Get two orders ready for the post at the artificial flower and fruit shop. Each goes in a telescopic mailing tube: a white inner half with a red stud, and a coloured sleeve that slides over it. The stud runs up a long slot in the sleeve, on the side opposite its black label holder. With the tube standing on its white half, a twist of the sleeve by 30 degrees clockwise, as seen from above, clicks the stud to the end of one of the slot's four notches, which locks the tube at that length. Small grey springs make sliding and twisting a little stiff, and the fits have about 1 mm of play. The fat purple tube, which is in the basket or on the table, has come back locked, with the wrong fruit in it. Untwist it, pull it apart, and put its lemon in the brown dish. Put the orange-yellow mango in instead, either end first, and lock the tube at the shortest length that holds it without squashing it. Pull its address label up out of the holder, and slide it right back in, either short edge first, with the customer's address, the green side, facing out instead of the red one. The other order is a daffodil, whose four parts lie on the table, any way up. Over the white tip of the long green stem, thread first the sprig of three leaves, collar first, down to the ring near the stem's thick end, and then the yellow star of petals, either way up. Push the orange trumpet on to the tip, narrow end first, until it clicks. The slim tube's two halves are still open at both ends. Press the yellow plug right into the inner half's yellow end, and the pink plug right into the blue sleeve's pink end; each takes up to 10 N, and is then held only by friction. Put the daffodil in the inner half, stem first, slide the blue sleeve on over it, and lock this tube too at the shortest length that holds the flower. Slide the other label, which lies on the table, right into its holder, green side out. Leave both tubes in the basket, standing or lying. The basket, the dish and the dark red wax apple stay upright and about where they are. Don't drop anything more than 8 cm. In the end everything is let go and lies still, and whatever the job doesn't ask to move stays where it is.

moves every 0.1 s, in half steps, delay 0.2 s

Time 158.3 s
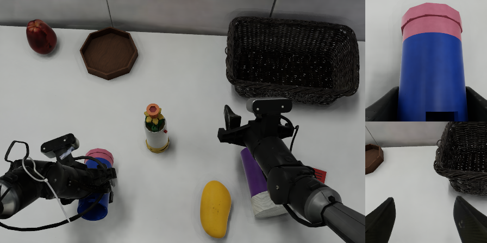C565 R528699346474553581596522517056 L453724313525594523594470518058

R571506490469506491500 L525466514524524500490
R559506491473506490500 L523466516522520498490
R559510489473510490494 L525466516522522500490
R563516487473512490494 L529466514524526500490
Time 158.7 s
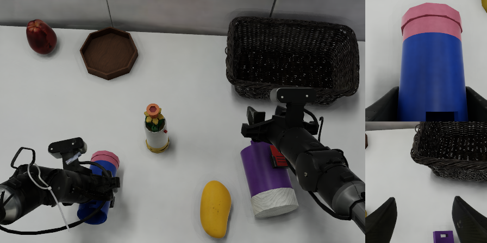C565 R539699344478566571597520512056 L455724311526594524596473504058

R565520485473514490500 L535466511528534502490
R563520483475514490500 L537468511530536502490
R553520484477512492500 L541468513530540502490
R551520484479512492500 L543466512530540500490
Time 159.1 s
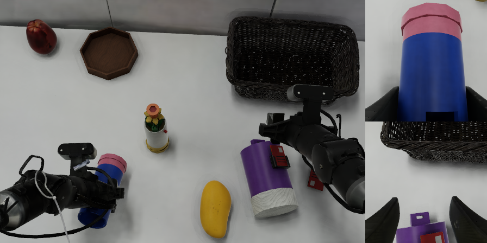C565 R548703341485577562599517502051 L457725310526593526596477486058

R547520484479512492500 L549466512532542499490
R545524484479514494500 L551468510532544499490
R545528482479514494500 L553468510532544499490
R547536480477514494500 L555470510530544498490
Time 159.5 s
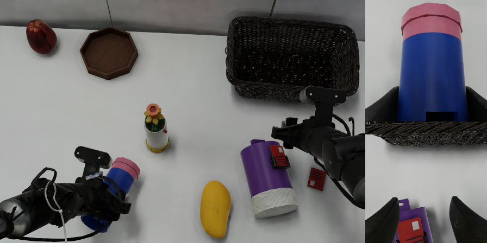C565 R555706338492584554599514494051 L462725308529591529591484461058

R546542476475516492500 L557472507530542498490
R548546474475516492500 L559472505528542496490
R548552470473518492500 L559472505528538494490
R549558464473518494500 L559472505526536494490
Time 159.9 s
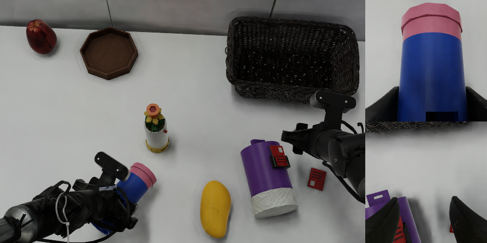C565 R561711334498589545598510484051 L468726306533589531578493438058

R547570458471520494500 L555474508523530492490
R544580452469520494500 L551474508521526492490
R533564461476514496500 L543472510517518491490
R524552472482510496500 L541478511515516491490
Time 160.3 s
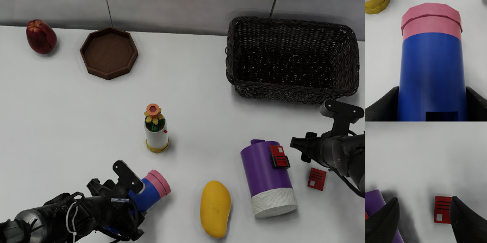C565 R568720329504594533596505473051 L473727304538587531565499424058

R520548480486506495500 L543486510515516491490
R515536487490504497500 L539502513513512489490
R511524491494502499500 L533514515513508489490
R508512495 L530510518511502489490
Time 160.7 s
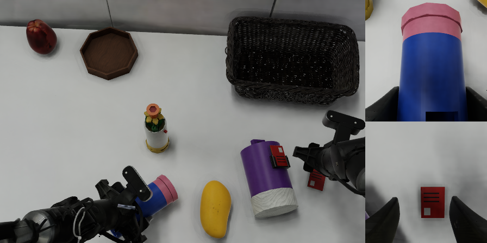C565 R570727325507596526595501469051 L476730303540587530558502418058

R508510495 L523506514507498491490
R506510496 L513500509503498494490
R506510496 L508500503
R506508498 L504500500
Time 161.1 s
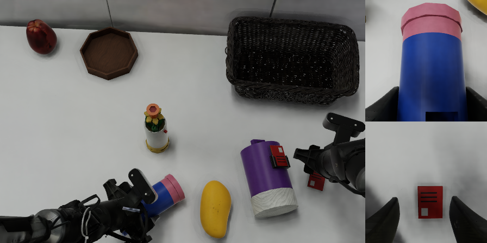C565 R571727325507596526595501469051 L479732305545583534556504417058

R504504498
hold
hold
L502500500496498500523
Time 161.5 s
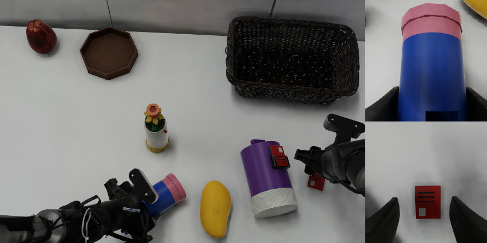C565 R571728325507597525595501468051 L479732305546582535556504417058

L502500500496498500523
L502496502498496500514
L507488507
L509486509
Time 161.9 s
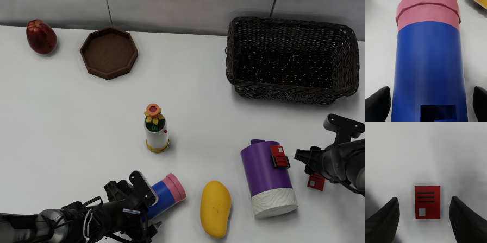C565 R571728325507597525595501468051 L478735304544584532555503417079

L511486507
L502472500
L496462494
L489462489
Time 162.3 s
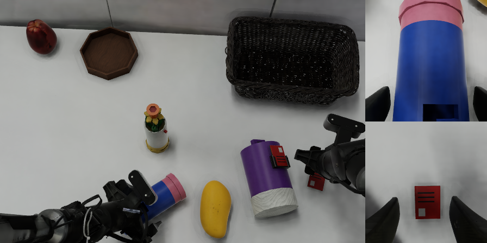C565 R571728325507597525595501468051 L478733305544583533557503418079

L485474485
L483482485
L483488485
L485490487
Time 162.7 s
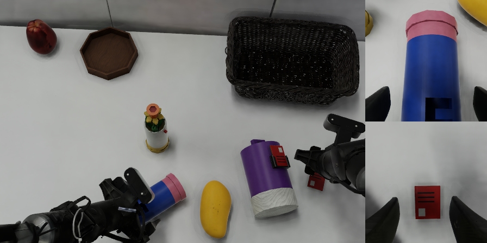C565 R571728325507597525595501468051 L477727304545582534557503418079

L485492489
L485492489
L485492489
L487496493
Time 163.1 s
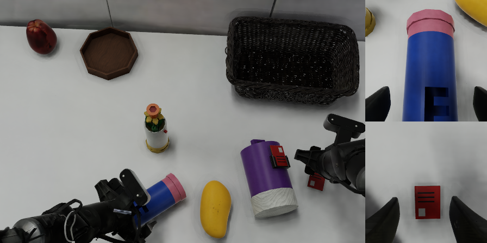C565 R571728325507597525595501468051 L476724302545582534557503418079

L490500495
L492502497
L494504499
L494504499
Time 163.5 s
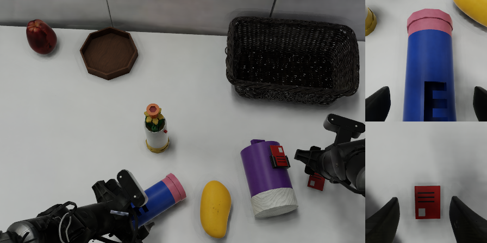C565 R571728325507597525595501468051 L475723302545583534556503417079

L494504499
L494504499
L496502500
hold
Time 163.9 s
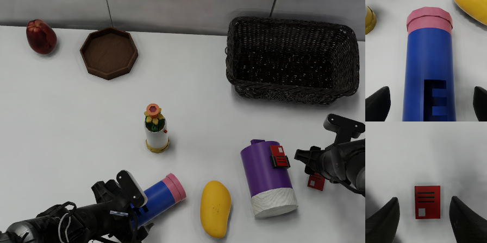C565 R571728325507597525595501468051 L475724301545583534556503417079

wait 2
R502516502
R506530505500502498500
R507538507
R507536509
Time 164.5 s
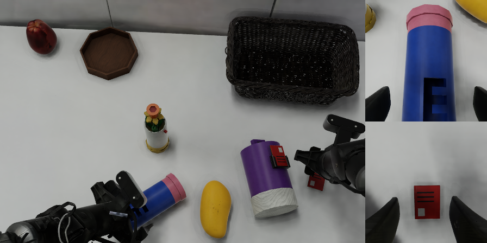C565 R572730324508597523595500469051 L474724301545583533556503417079

R505528512
R503522512
R501518512
R501518510
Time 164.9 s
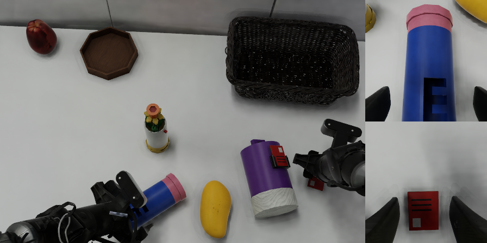C565 R573736325509597523595499468051 L474724301545583533556503417079

R501512508
R501512508
R501514508
R501512508
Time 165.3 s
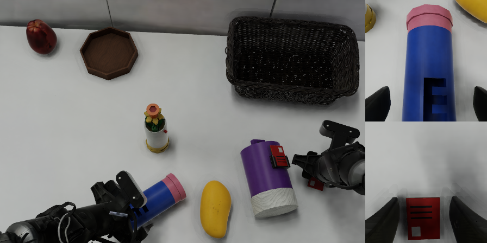C565 R573738326509597523595499468051 L474724301545583533556503417079

R499506508
R498506504
R500506504
R498506504
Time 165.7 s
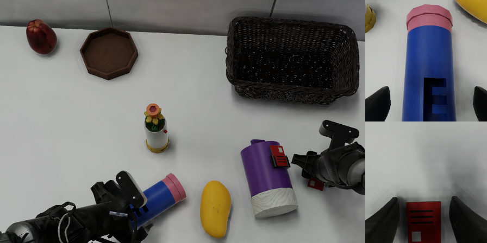C565 R573739326509597524595499468051 L474724301545583534556503417079

R498506502
R500506502
R500504500500500502474
R500504498498500500474
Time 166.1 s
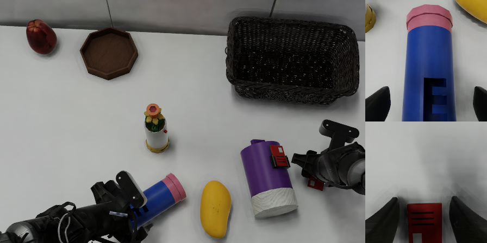C565 R573739327509596525595500468051 L474724301545583534556503417079

R500500500500500500487
R500500500500500500492
R500500498500500500492
R498500498500500500492
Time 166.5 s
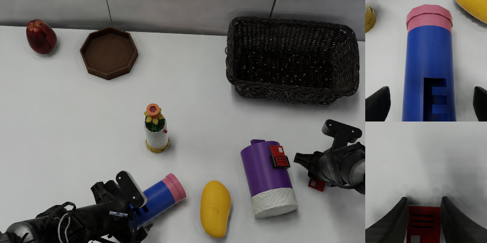C565 R574739327509596525594500467033 L474724301545583534556503417079

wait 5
R500484498
R502466500
R500456498
R500448500
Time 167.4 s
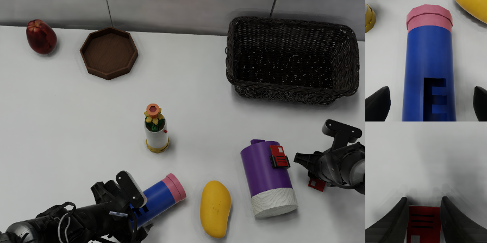C565 R574739327509596525595499467033 L474724301545583534556503418079

R500456506
R499466510
R499474514
R499476514
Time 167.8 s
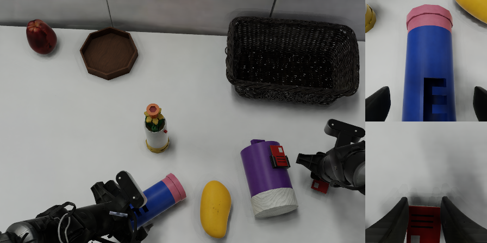C565 R574735325510597522594498467033 L474724301545583534556503418079

R499476514
R499476514
R499480512
R499490506
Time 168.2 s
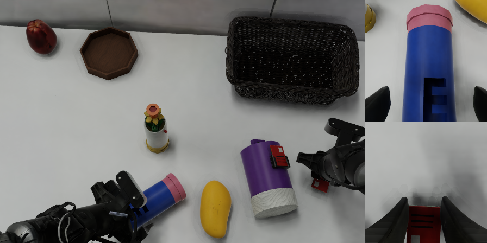C565 R574733326510597523594499467033 L474724301545583534556503418079

R498496502
hold
hold
R490490501500506504490 L503488514506500496500
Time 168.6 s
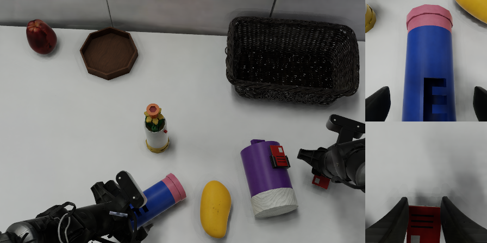C565 R574732326509597524594499467033 L474724301545583534556503418079

R480482500501514510490 L506478526511500493500
R470458496501524516490 L507468532517500489500
R463440493504532520490 L509462533519500486500
R473452492501524514490 L508470523515502491500
R473450486501522514490 L505470518513502491500
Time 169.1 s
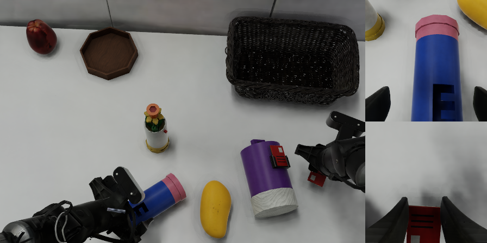C565 R570726327505597525591506458033 L475720305548579539558506418079

R470444480501522516490 L503468518513502491500
R466430477502526520490 L504462520515502489500
R475450484501520514490 L503472514511500491500
R464442473500522520490 L499452516517502485491
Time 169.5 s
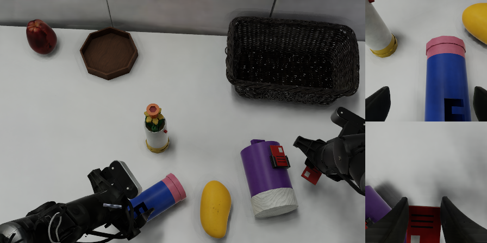C565 R565716324500597526584514447033 L475715308552573545557509419079

R451428460498526528490 L498430522526504478491
R438424453495528535490 L500416520530508473489
R434434453493528535490 L503418514532510473493
R443458463490522529490 L506432505524512478493
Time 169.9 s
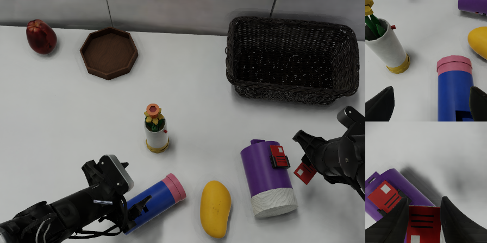C565 R558704319491596527574525437033 L474705312559561553558514420068

R454472474490516525490 L508444501520512480500
R460484481490512519490 L510456499515512483494
R463488485491510517490 L512462495513514485500
R465492489491510517490 L516466495511516487494
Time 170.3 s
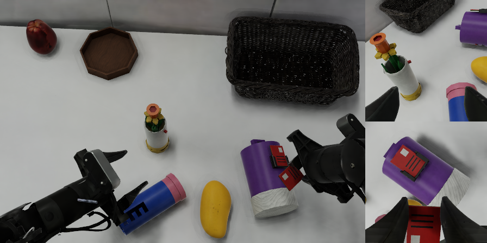C565 R549698314479595524563531429033 L475695314568547557555518419060

R465494491491510517490 L517468491509520487500
R459498493489510517490 L521470488507522487494
R453500494486510519490 L525470488505526486500
R436508497480514526490 L527472488501526488500
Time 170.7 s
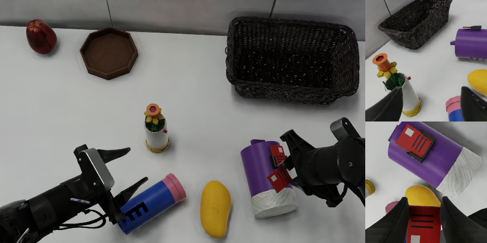C565 R543696312472594521557534425033 L476690313575539553549520415052

R422516500474518530490 L527478488497526490500
R412522505470518531490 L523488488495524492500
R412526509468520529490 L519494488494524495500
R433522510474516522490 L515498491494518495500
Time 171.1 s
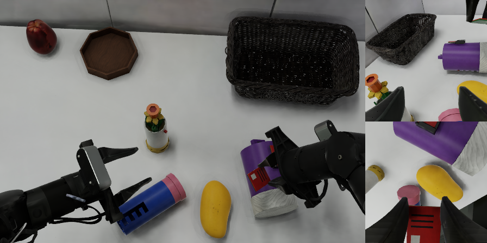C565 R531697312459590514546533417033 L480686312584534543539518410051

R433520510476516522490 L513498491494516497500
R425518510474516522490 L513500491492516497500
R437516509478514520490 L511500493494514499500
R441508509479516518490 L511500491492516499500
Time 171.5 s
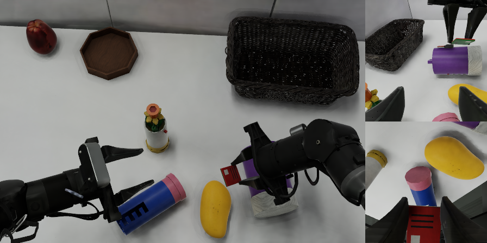C565 R519700313448585505535526410033 L482685311588533535531515406051

R446504506481514516490 L509502493492516499500
R456504506485512513490 L509502493492514499500
R464502503487510511490 L509504493492512499500
R470498500487508509490 L510504495490512499500
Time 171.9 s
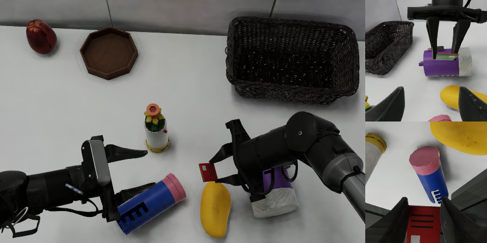C565 R510699314440580500527520406033 L483685310590534527524513404051

R472498500489508509490 L510504495492512501500
R480500502491508507490 L508502495492510501500
R484502499490506505490 L510504497494508500500
R486502499490504505490 L512504499494506499500
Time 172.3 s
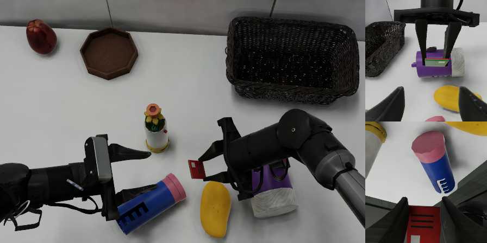C565 R505698314436577499523518404033 L484686309591535521519510402051

R484500497490504505490 L514506501494506499500
R483500493490504505490 L514504501494506499500
R483500493490504505490 L516504501496508498500
R490502495492502503490 L514502497496506498500
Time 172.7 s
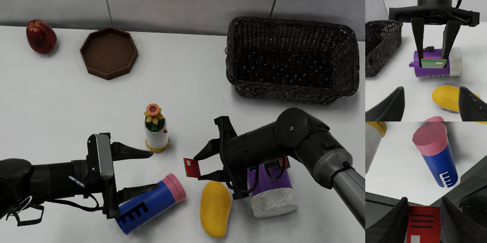C565 R503696314434575499521517404033 L484686310592535520518509402051

R494504497492502501490 L512502495496506500500
R498506498494502500490 L507502493
R498508498494502500490 L508502495
R498510498 L508502495
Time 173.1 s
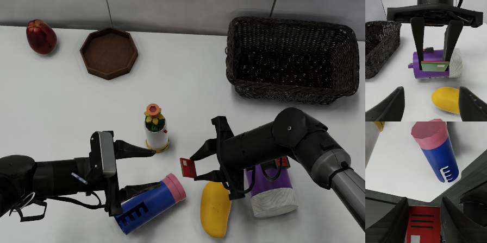C565 R502696313433574498520516403033 L485686310592535518516508402051

R500510498 L506502496
R500508498 L506502496
R500506498 L504502496
R500504498
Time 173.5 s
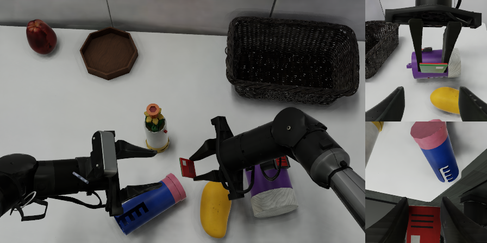C565 R502696313433574497520515403033 L486686310592535517515507401051

hold
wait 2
L514502503502498498500
L529502506
L537504509504496498500
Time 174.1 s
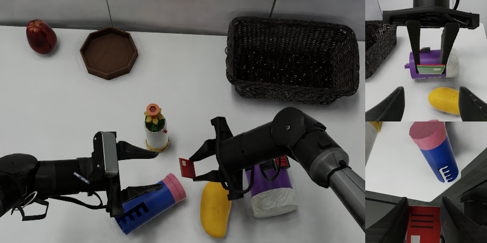C565 R502696313433574497520514403033 L487687309592535515514506401051

L533506515504492500500
L527508516504492500500
L519508516504494502500
L515508515504494502500
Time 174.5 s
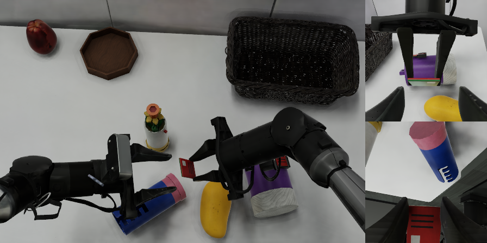C565 R502696313433574497520514403033 L493687309593533515514506401051

L513508513504494502500
L509506511502494502500
L509506513
L511508513
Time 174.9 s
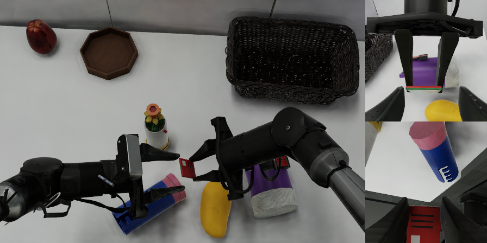C565 R502696313433574497520514403033 L496688309593533516515507401051

L509508511
L503506510
L499502510
L497502510
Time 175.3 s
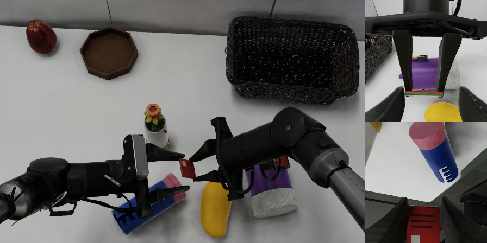C565 R502697313433574497520514403033 L498689310593533516515506401051

L497502510
L497502508
L497502508
L498500504502498502474
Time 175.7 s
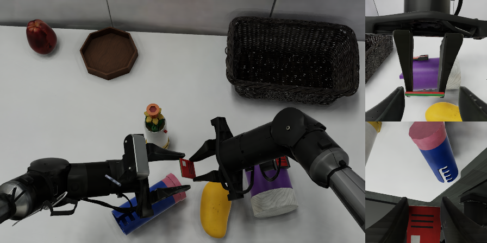C565 R502697313433574497520514403033 L498690310593534517516507402051

L498500502502500500475
L500500502500500500487
L500498498500502500493
L500498498500502500493
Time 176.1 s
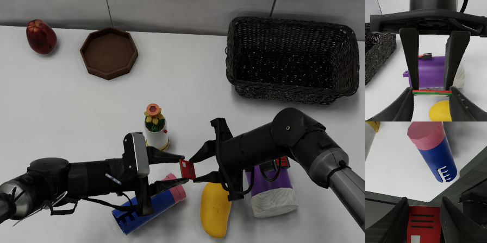C565 R502697313433574496520513403033 L498690311592534519517507402033

L500498498500502500493
hold
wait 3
R500500502502500500518
R500500502502500500518
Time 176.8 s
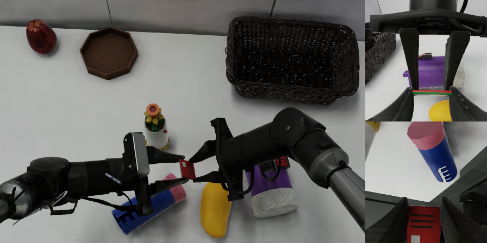C565 R502697313433574496520513403033 L498690311592535518517507402033

R500500502500500500511
hold
hold
hold
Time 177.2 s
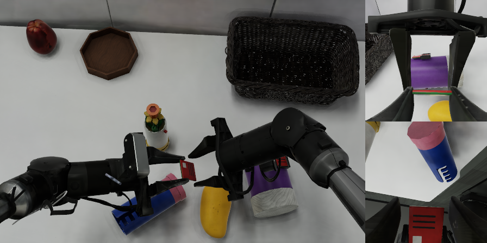C565 R502697313433574496520513403049 L498690311592535518516508402033

R516480503 L486484503502498496490
R532460503 L470468504501498494490
R538452501502498500500 L452454500501500494490
R538452499 L437450493500500494490
R532460495 L441458489
R512488497501492494500 L436466479496502500490
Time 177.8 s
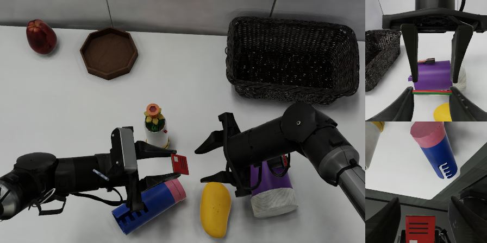C565 R506691314432573497519513403049 L491682312593530519517510402033

R496512496499488488500 L432470474494502504490
R492516499499490488500 L446482474494502504490
R478540496499484482515 L458492477492500505490
R468556497498480476515 L466498481493498507490
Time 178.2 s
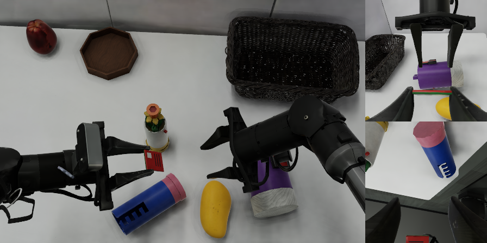C565 R507691315435576495522513403049 L480676310593531519516511402033

R470550498498482478507 L475500484494498504490
R468554501502482478513 L487504489494498502490
R464558503504478474513 L495504492
R470548502504482480506 L498504496
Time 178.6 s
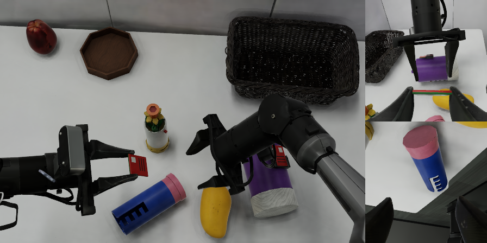C565 R501700313445582487534507406069 L476674308593533518516510402033

R468550501506480477505 L498506496
R466552499506480477505 L498506496
R470544500506482479500 L498506496
R474542500506486481500 L498504498
